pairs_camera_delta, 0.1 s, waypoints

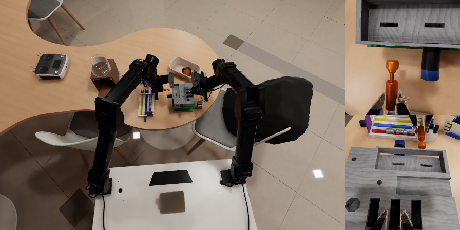R 98 -121 992, -79 31 52, -4 -88 47, 14. L -57 -137 1022, 37 27 89, 5 95 -31, 11. Camera 927, -1 -47 -88

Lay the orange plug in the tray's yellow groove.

R: position x=+2 y=+1 z=+3 rotation rx=-0.3 ry=+1.3 rz=-0.2 grip=+1 | L: position x=-16 y=-8 z=-30 rotation rx=-0.9 ry=-3.2 rz=-8.5 grip=-5
